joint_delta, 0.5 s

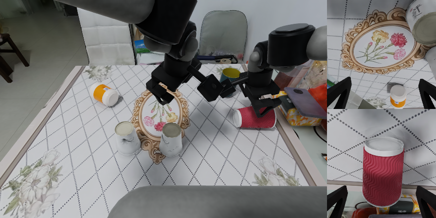R joints -89 58 -88 -119 -3 51 -75, 425 -216 103, 1 -25 -97, 100 5 -1, 89. L joints -118 42 -98 -122 18 30 -55, 401 40 175, 28 6 -96, -78 60 -19, 89. Torso joints 429. Base. Camera 62 61 452, 70 1 -72, 1 -100 0

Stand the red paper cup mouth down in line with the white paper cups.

R581485479521487519577501 L500500500500500500500501
